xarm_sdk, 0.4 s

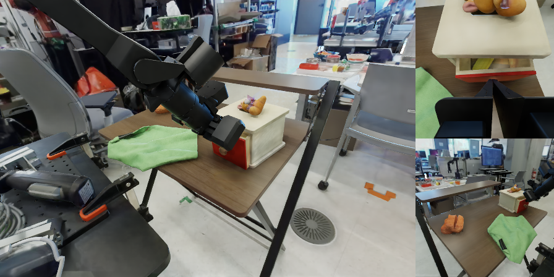R 509 -153 86, 63 -1 -78, -3 -100 -1, 0. Camera 211 -459 341, 55 65 -52, 73 -68 -8
arm.set_servo_cartesian([509.5, -153.0, 86.0, -179.3, -38.8, -2.1])
arm.set_gripper_position(0)

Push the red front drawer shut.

arm.set_servo_cartesian([531.3, -153.6, 87.2, -179.1, -39.6, -2.2])
